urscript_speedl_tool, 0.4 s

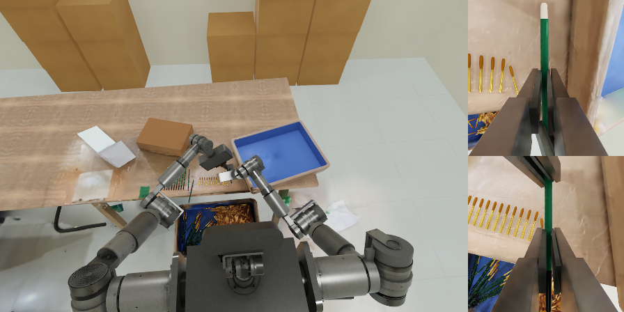R -55 1164 689, -21 86 46, 96 9 27, 3. L -74 1160 741, 41 91 11, 87 -42 24, 4. Camera 1256, -2 82 57, 100 3 0

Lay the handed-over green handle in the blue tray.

speedl(in_tool([0.004, 0.004, 0.001, -0.01, 0.00, 0.00]), a=5) # right
rq_move(255) # right
speedl(in_tool([0.001, -0.001, 0.002, 0.00, 0.01, 0.00]), a=5) # left
rq_move(255) # left
